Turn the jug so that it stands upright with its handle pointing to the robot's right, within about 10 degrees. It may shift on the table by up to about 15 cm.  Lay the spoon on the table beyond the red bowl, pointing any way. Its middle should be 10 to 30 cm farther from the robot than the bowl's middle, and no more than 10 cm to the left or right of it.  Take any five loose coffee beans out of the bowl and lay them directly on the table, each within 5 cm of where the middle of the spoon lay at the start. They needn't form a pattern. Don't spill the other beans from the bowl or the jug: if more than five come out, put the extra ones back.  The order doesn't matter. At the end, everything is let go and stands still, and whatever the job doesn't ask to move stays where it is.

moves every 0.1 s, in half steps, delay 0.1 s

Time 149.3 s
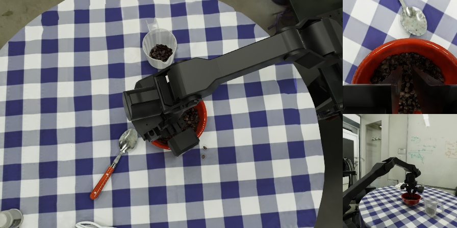C577 R493720292476597490451497587015

R500514500500500500495
R500506500500500500495
R500500500500500500494
R501502498500500500495
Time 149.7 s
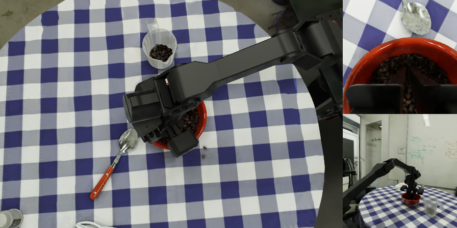C577 R493723292476597490451497587006

R501502498500500500495
hold
hold
hold
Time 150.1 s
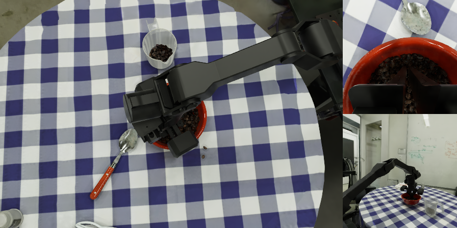C577 R493723292476596490451497587002

R504480501500500500506
R509458502
R526424490
R544404482
R575422463
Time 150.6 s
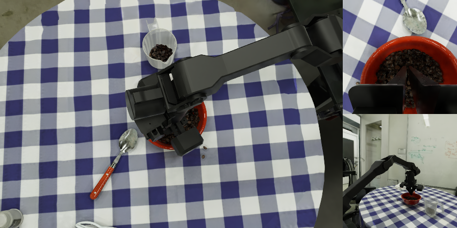C577 R496713291476597489451497587002

R596448449
R603508445
R596544447
R573584462
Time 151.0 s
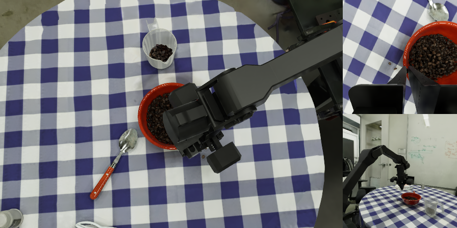C577 R514706281476596490450497587002

R554600469
R527584483
R512566492
R501538496
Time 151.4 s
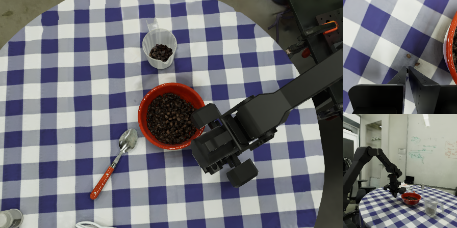C577 R524723275476596490450496587002

R500528500
R497512500
R500506500
hold
